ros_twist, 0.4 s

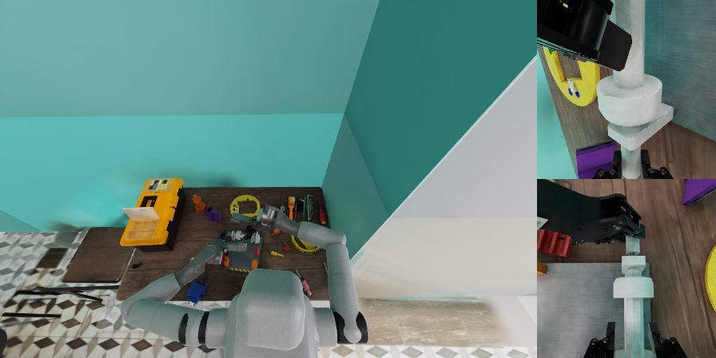R 451 141 100, 6 48 -87, 99 -14 -1, 34. L 469 262 64, 71 -3 -70, -70 10 -71, 18. Camera -48 -1 1192, 64 1 -77, 0 -100 -1

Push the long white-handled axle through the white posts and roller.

right_twist: {linear: {x: 0.000, y: 0.002, z: 0.008}, angular: {x: 0.00, y: 0.00, z: 0.00}}
right_gripper: {position: 0.034}
left_twist: {linear: {x: 0.000, y: -0.002, z: 0.000}, angular: {x: -0.02, y: 0.01, z: 0.00}}
left_gripper: {position: 0.000}
